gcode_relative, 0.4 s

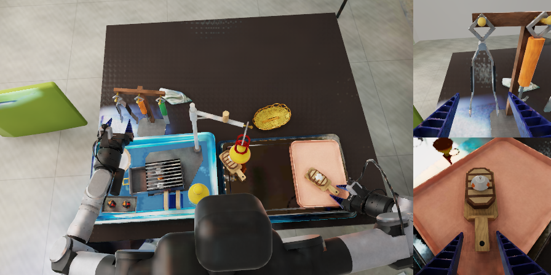R 262 -515 64, 52 52 -67, 71 -71 0, 50. L 583 350 212, 98 -15 -15, -15 -99 0, 73. Camera 6 25 1356, 38 -2 -92, -7 -100 -1

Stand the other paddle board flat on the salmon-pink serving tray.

T1 G91 G1 X-13.0 Y-4.4 Z47.2 A0.1 B0.0 C-0.6 S50.4
T2 G91 G1 X0.0 Y0.0 Z0.0 A0.0 B0.0 C0.0 S74.1
